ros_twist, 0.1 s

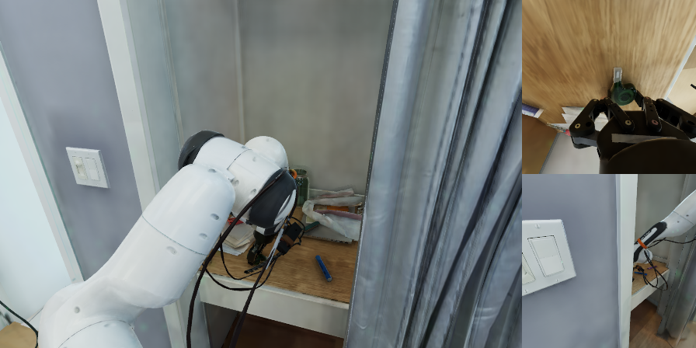R 614 189 11, -5 34 -94, -99 -14 0, 55. Camera -82 -344 761, 74 52 -42, 57 -82 -2

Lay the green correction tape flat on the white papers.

twist: {linear: {x: -0.001, y: 0.001, z: 0.084}, angular: {x: 0.00, y: 0.00, z: 0.00}}
gripper: {position: 0.014}
